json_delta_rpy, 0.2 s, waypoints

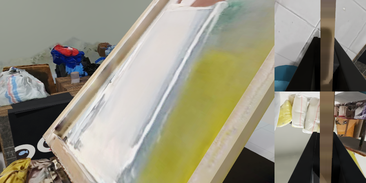R 131 -272 457, 71 68 -20, -70 70 -12, 6. L 592 227 677, 24 6 -97, 70 -70 12, 6. Camera 940 1679 1394, -32 -88 -34, -94 34 0

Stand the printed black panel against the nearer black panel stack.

{"right": {"position": {"x": -10.2, "y": -7.5, "z": -3.9}, "rotation": {"roll": -0.4, "pitch": 0.9, "yaw": -0.5}, "grip": 0.00}, "left": {"position": {"x": -3.1, "y": -14.6, "z": -4.0}, "rotation": {"roll": 0.0, "pitch": 0.5, "yaw": -0.5}, "grip": 0.00}}
